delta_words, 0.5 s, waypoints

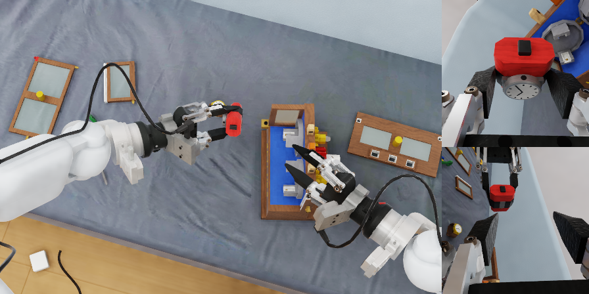R 130 1117 356, -75 10 65, 17 -93 33, 55. L 23 1177 454, 92 23 31, -2 84 -55, 47. Camera 1417, 0 95 32, 100 0 0

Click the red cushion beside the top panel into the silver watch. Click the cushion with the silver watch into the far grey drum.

R right 163 up 22 near 86 tipnear 22 cw 23 tipright 6 L right 70 down 105 tipnear 26 ccw 4 tipleft 4 close 11
